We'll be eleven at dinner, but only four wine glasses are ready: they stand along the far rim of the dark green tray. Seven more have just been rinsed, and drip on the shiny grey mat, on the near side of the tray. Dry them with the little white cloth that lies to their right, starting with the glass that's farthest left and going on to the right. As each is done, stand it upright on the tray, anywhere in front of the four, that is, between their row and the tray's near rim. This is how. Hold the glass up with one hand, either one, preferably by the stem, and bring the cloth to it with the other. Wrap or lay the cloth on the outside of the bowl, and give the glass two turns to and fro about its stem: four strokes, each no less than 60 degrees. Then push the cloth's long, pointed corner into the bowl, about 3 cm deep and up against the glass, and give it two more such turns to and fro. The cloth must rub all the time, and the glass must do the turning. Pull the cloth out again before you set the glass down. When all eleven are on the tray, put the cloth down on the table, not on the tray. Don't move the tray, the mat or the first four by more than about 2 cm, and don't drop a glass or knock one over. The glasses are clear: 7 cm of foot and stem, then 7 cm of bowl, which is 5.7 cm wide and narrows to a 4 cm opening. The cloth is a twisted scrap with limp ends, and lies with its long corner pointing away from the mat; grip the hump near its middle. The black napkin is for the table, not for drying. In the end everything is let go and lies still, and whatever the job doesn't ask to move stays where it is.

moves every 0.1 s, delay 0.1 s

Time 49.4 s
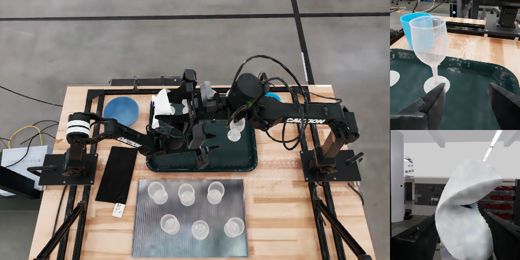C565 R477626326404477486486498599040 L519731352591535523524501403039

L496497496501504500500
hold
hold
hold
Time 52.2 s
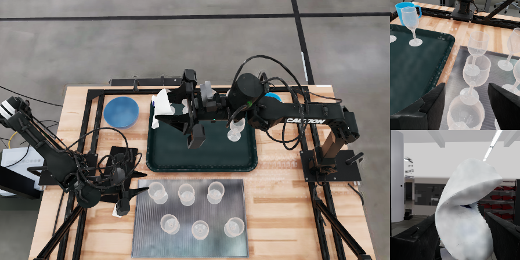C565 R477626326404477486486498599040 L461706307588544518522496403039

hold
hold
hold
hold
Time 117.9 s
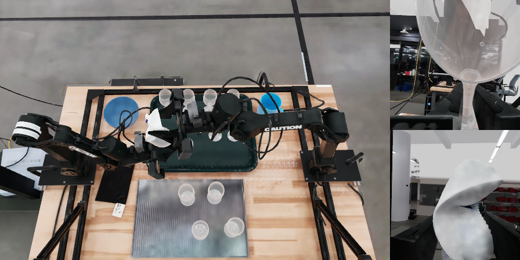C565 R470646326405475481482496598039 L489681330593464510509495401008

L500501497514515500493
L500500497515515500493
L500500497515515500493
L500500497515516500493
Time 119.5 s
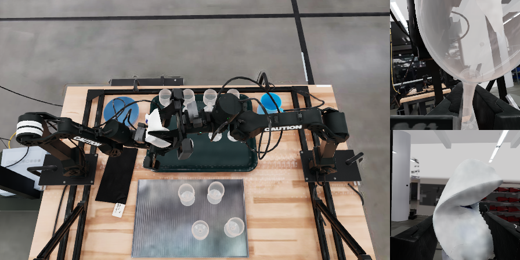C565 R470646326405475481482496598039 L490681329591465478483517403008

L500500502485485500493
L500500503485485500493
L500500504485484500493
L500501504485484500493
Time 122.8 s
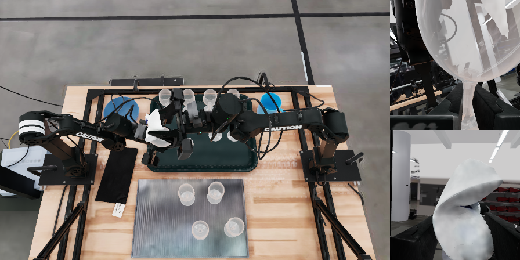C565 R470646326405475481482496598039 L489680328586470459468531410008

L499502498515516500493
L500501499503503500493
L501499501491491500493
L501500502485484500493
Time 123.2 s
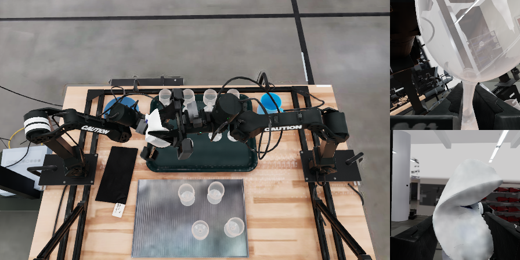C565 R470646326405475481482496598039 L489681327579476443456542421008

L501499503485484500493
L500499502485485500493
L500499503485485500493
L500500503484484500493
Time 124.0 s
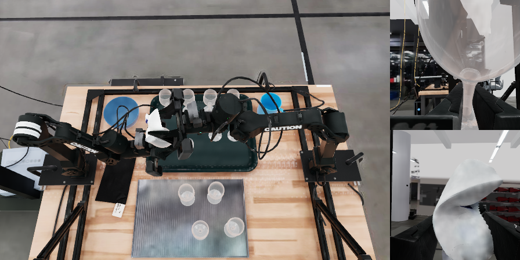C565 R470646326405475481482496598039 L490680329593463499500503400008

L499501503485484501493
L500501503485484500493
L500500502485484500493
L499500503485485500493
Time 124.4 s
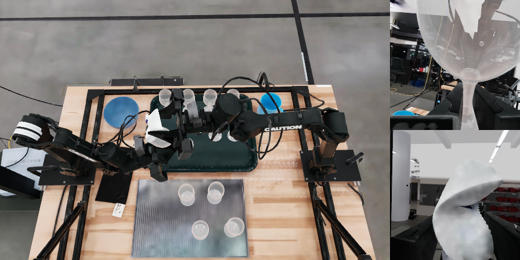C565 R470646326405475481482496598039 L489681330591465523519486403008

L499501502485485500493
L500502502485485500493
L499502502485484501493
L499501501491491501493
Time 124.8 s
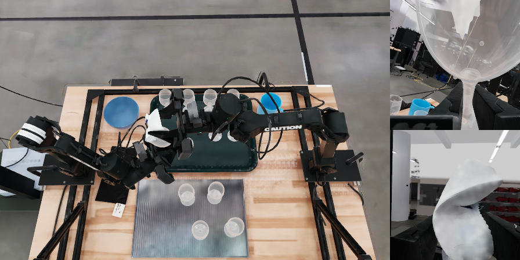C565 R470646326405475481482496598039 L489681331581473551541465416008

L500500501497497500493
hold
hold
R503479500
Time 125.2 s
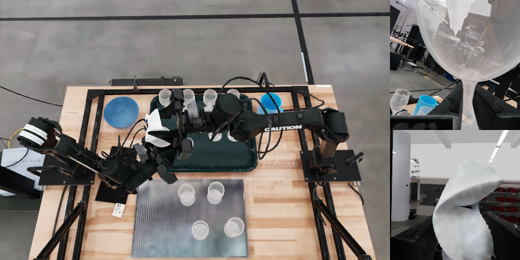C565 R470646326405475481482496598039 L488681332578476557546460420008

R507457500
R520446499
R530450500
R521471500
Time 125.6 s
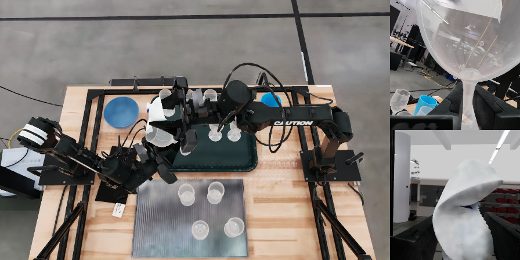C565 R473633326405475481482496598039 L488681332578476557546460420008

R507490500
hold
hold
hold
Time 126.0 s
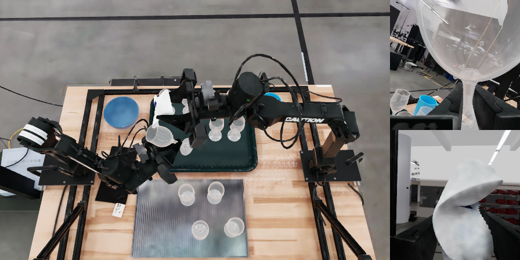C565 R478626326405475481482496598039 L488681332578476557546460420008

hold
L504503500501500501493
L516509500504502505493
L531517500508504510493
L545528502511507514493
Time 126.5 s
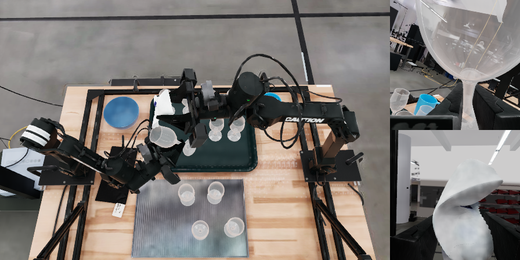C565 R478626326405475481482496598039 L493684332580478555546466418008

L554541506512509518493
L558556512512511521493
L556567517509512524493
L549575522506512525493
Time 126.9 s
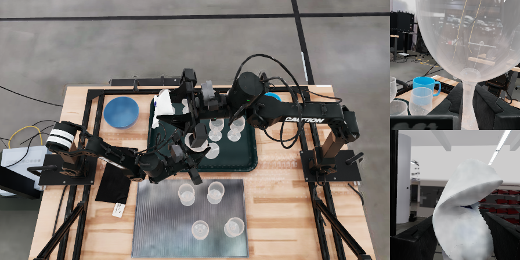C565 R478626326405475481482496598039 L514703336591494541540490409008

L539579526502511524493
L528577526499510522493
L518566523497509519493
L510551518496507514493
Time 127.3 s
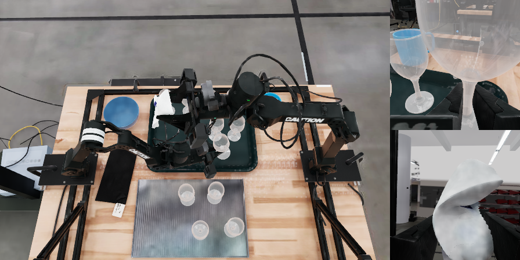C565 R478626326405475481482496598039 L527734346593524527527502404008

L505532511497504509493
L502512505499501503493
hold
hold
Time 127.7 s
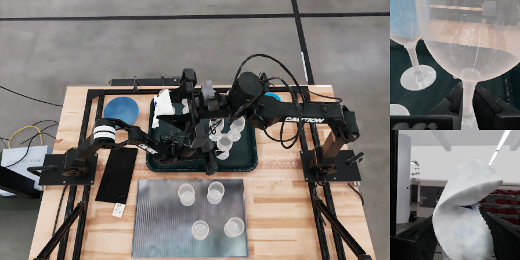C565 R478626326405475481482496598039 L529746349591535521522501403008

hold
hold
L500505500
L500511500
L500511500
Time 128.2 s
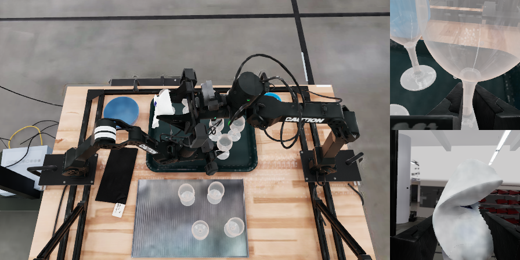C565 R478626326405475481482496598039 L529746350591535521522501403008

L500507500
L500504501
L501503500
L501501500500500500533
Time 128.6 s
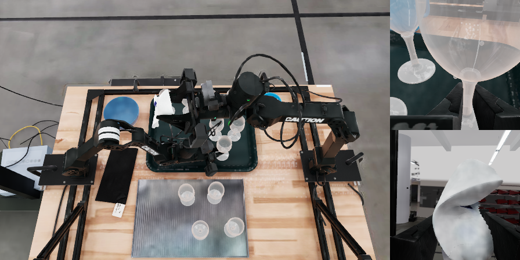C565 R478626326405475481482496598039 L528750349591535521522501403008

L500501500500500501533
L500501500500500501526
L500500500500500500507
hold
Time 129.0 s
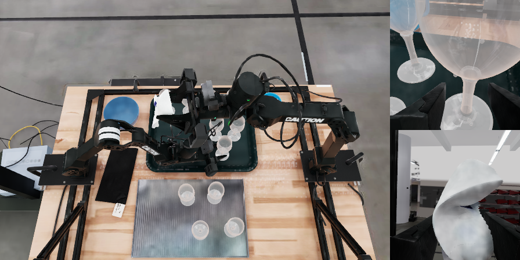C565 R478626326405475481482496598039 L529750350591535522522501403039

hold
hold
L492496498
L484492496
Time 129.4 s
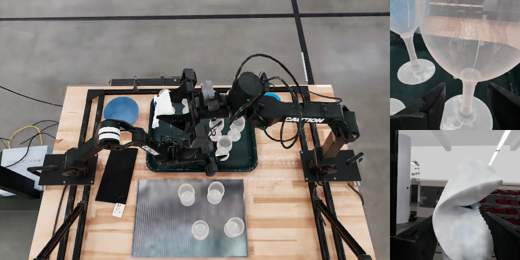C565 R478626326405475481482496598039 L529750350591535522522501403039

L470483493
L460475491
L453472489500504500500
L452471488500508500500
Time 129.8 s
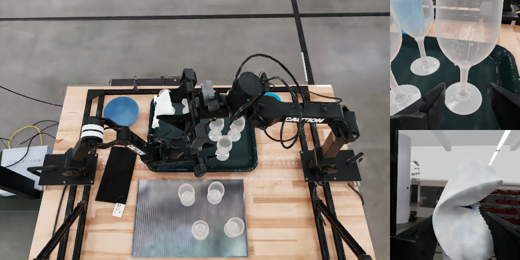C565 R478626326405475481482496598039 L516742346591535521522502402039

L451471488500510501500
L451470488500510501500
L471482492500506500500
L490495497
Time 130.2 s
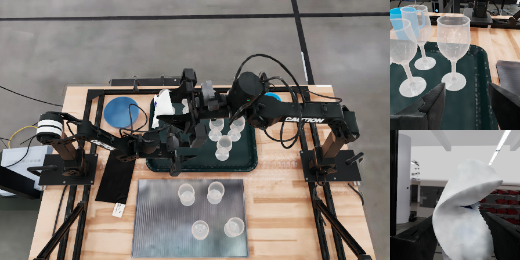C565 R478626326405475481482496598039 L499731342593535510511501401039

hold
hold
hold
L497504492500502500500
L489515470500508500500
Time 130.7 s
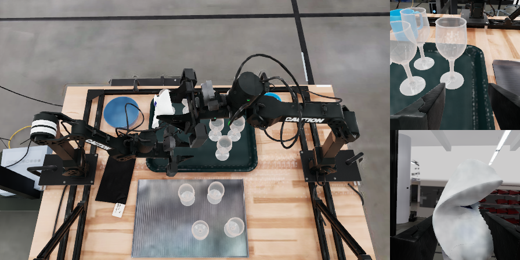C565 R478626326405475481482496598039 L497729341593535509509501400039

L476526445500514500500
L462532431500519500500
L454528433500520500500
L455521447500518500500
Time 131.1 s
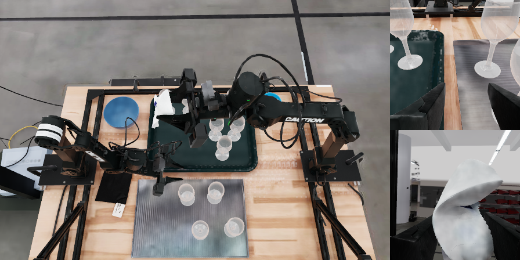C565 R478626326405475481482496598039 L488738322593535493492501400039

L467513468500512501500
L485505488500505500500
L497501498
hold
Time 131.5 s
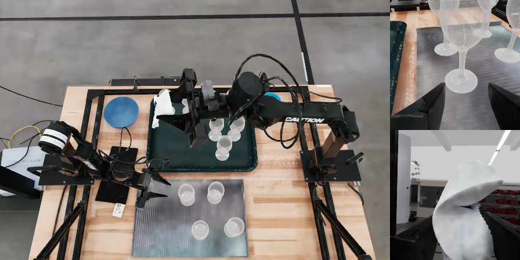C565 R478626326405475481482496598039 L475743307591535476474501403039

hold
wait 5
R501501500
R503506500
R507511500
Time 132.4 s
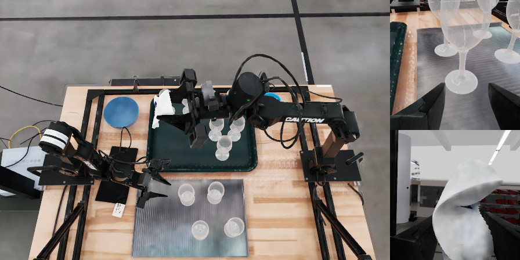C565 R478626326405475481482496598039 L476743307591535476474501403039

R511515500
R515519499
R518525499
R522528500
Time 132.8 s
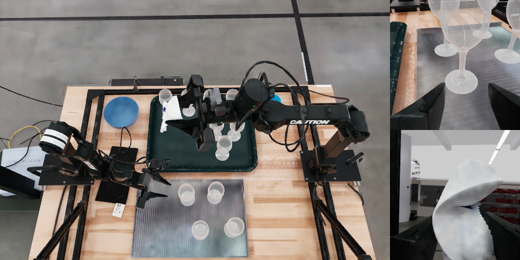C565 R483633326405475481482496598039 L476743307591535476474501403039

R524530499
R526532499
R526532499500500499500
R526530500
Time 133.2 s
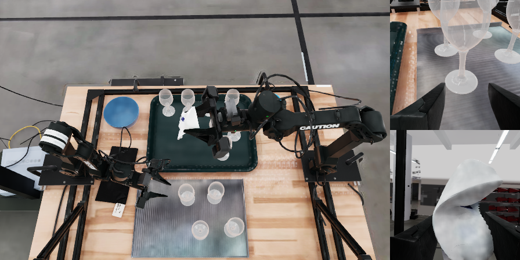C565 R493645326405475481482496598039 L476743307591535476474501403039

R525528499
R522524499
R516518499
R510510500
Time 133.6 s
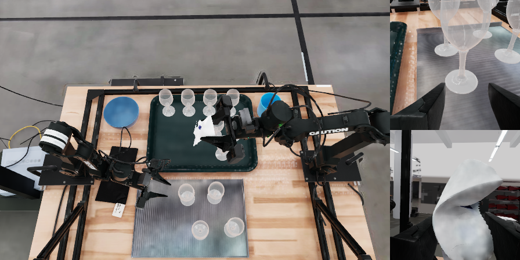C565 R502655326405476481482496598039 L476743307591535476474501403039

R504504500
hold
hold
hold
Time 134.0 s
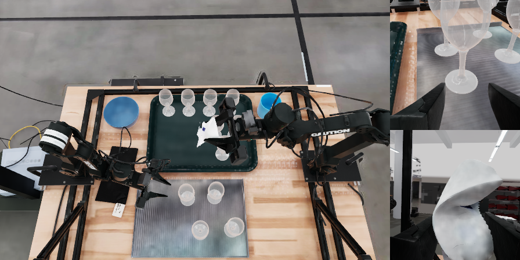C565 R504657326405475481482496598039 L476743307591535476474501403039

hold
L506502498
L511504497
L515503496
L515503497
L515504497
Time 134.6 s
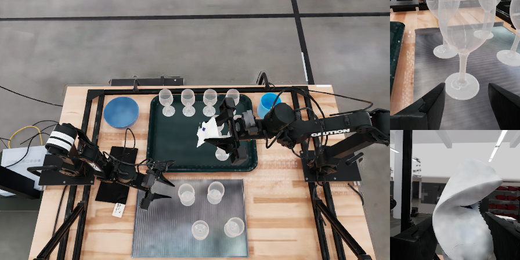C565 R504657326405475481482496598039 L479744306591535476474501403039

L511504496
L512503496
L513504496
L514504497
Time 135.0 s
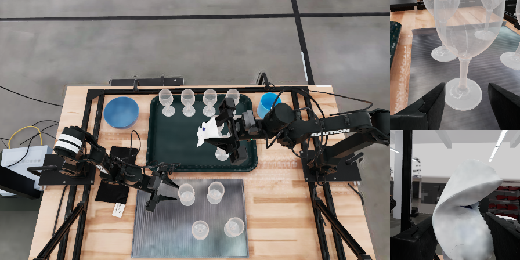C565 R504657326405475481482496598039 L485746305591535476474501403039

L514504497
L514504496
L512504496
L513503497500500499491
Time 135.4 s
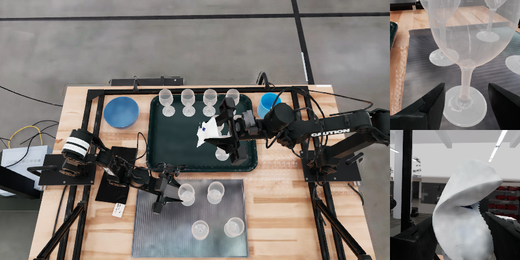C565 R504657326405475481482496598039 L489748304591535476474501403039

L514504497500500499491
L509502498500500500494
L506500498500500500493
L505501498500500500493
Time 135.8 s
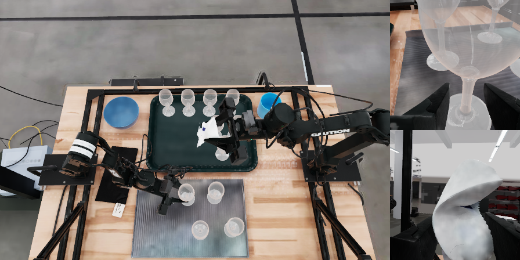C565 R504657326405475481482496598039 L494750303591535476474501403030

L504500499500500499472
L502500499500500500475
L500500500500500500487
L501499499500500500493
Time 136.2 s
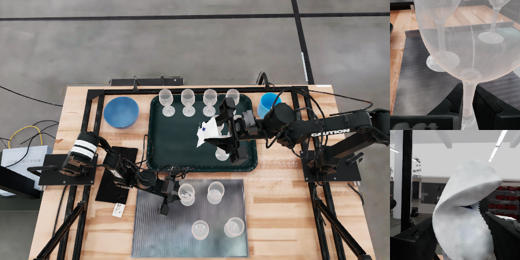C565 R504657326405475481482496598039 L495750303591535477475501403008

L500500500500500500493
L500500500500500500493
L500495500
L500489500
L500480503500498500493
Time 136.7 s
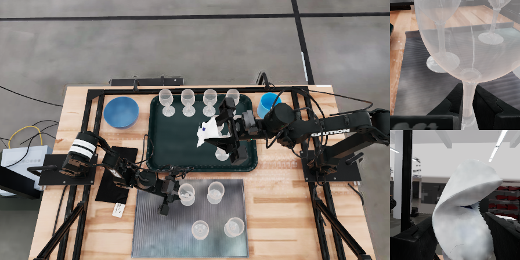C565 R504657326405475481482496598039 L495749303591535477475501403008

L499473504500496500493
L498462510500495500493
L496453514500495500493
L496450518500495500493
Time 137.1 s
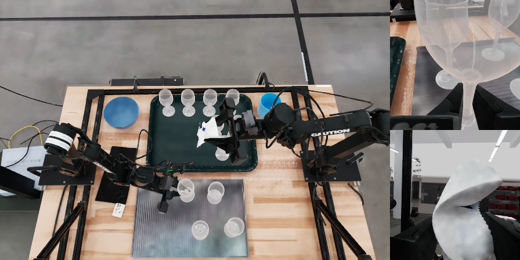C565 R504657326405475481482496598039 L495739304592535481479502402008

L496450518500495500493
L496450521500495500493
L496451522500495500493
L496451522500495499493
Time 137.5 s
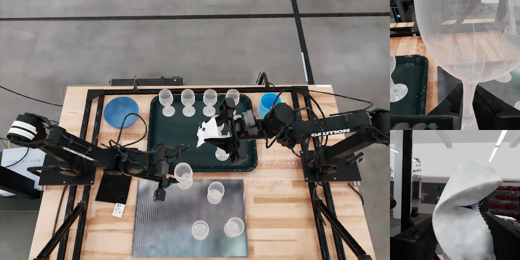C565 R504657326405475481482496598039 L493717313593535488486502401008

L495452522500495499493
L495451523500495500493
L495451524500495500493
L495452524500495500493
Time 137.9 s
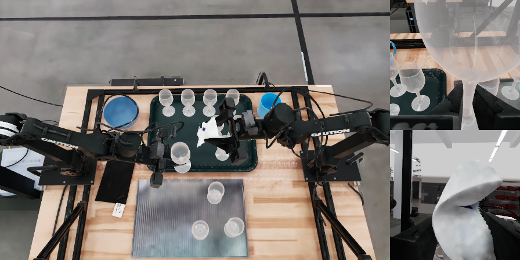C565 R504657326405475481482496598039 L492698322593535495494502400008

L495453525500495500493
L497471515
L498489504
hold
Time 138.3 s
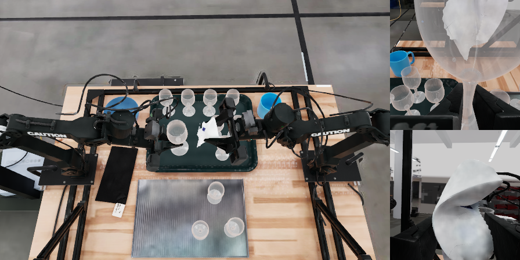C565 R504657326405475481482496598039 L490683330594535500499501400008

hold
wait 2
R495497501 L500499501499496497493
R491492501 L500500502498493494493
R488492501 L500499501497491493493
